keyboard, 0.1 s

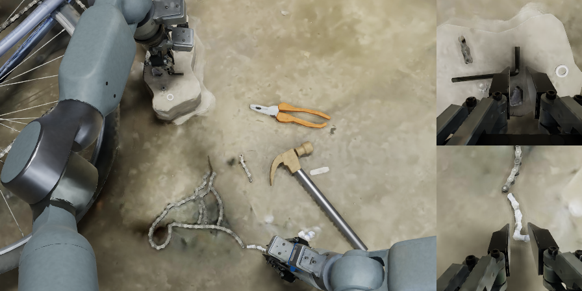R 111 1237 54, -45 87 21, 42 0 91, 20. L -103 1135 454, 20 98 -5, 3 -6 -100, 16. Camera 1264, 0 97 23, 100 0 0

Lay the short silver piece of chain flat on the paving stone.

R> a2 f4 w1 x1 L> a6 r13 w1 x1
